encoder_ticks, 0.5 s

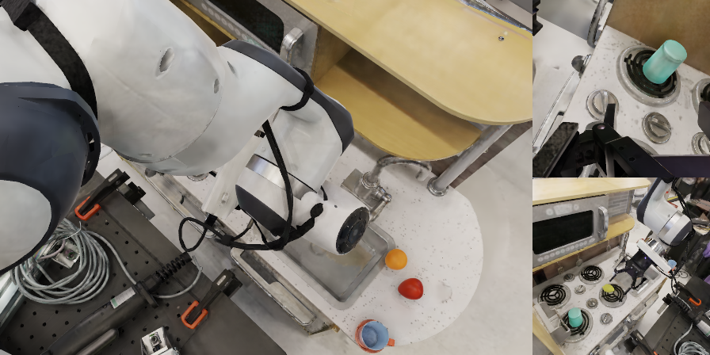R joints 0 48 -14 -113 74 112 -9, 516 57 206, 1 82 -58, 88 27 40, 71. Camera 332 -240 960, 26 26 -93, 70 -71 0
2053,2595,1888,764,2886,3318,1942,71

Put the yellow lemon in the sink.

2127,2560,1862,757,2793,3437,1786,70
